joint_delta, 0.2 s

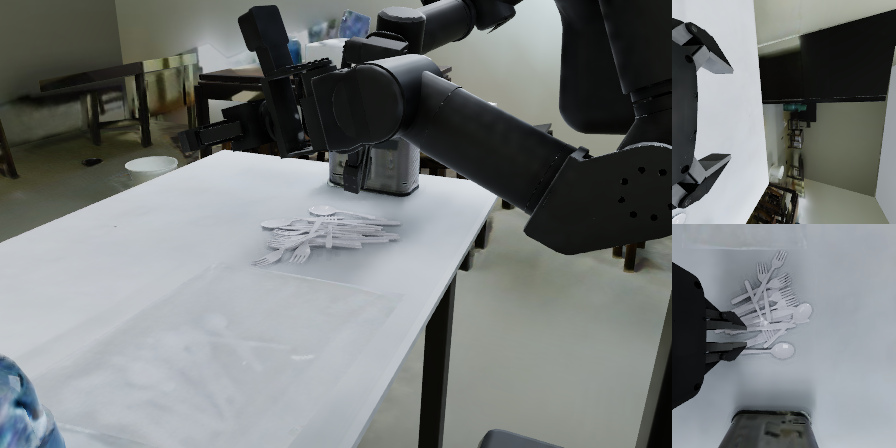R joints -59 -33 89 -109 -136 12 -80, 343 -29 81, 14 1 -99, 4 -100 -1, 19. L joints 19 10 2 -135 9 38 -5, 454 213 201, 94 -17 -30, -17 -99 1, 107. Camera -50 860 392, 40 -84 -37, -90 -44 0

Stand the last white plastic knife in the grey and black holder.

R497516500525484510501499
